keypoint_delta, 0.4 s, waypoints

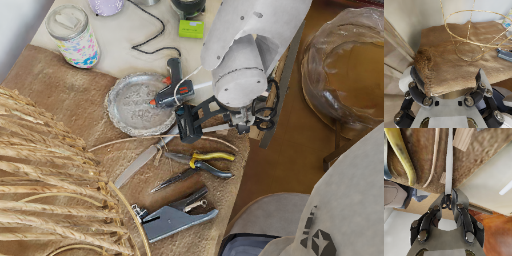R 91 748 315, 11 99 3, -21 0 98, 13. L -122 616 -251, -80 26 54, 55 -1 83, 126. Camera 766, -1 93 38, 100 1 0

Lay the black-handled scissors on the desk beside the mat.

R501473507495500511503500486
